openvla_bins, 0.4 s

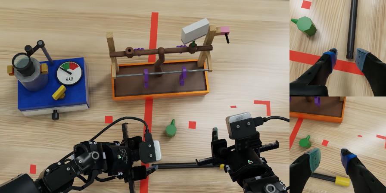R 170 71 781, -18 -49 85, 97 -21 8, 28. L 21 152 863, 68 13 72, 14 94 -31, 27. Camera 910, 0 -33 -94

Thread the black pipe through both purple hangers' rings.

128 128 128 128 128 128 75 133 137 129 123 129 146 75
